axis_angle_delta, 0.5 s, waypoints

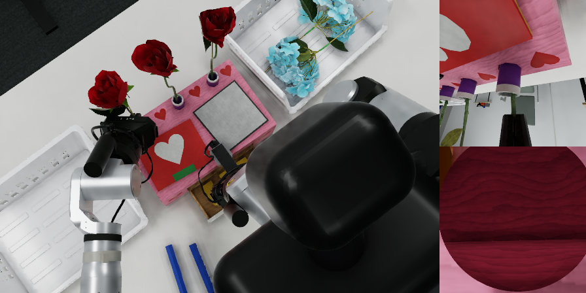R 217 -1 28, 31 -1 -95, -3 -100 0, 28. L 455 98 168, 48 -50 -72, 64 76 -10, 4. Camera 104 121 1354, 15 -11 -98, -60 -80 0

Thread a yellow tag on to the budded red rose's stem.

right position: -0.4 0.0 9.1; rotation: 0.02 -0.56 -0.83 0.1; gripper: 0.0
left position: 0.7 0.7 8.9; rotation: -0.03 -0.95 0.30 0.1; gripper: 0.0
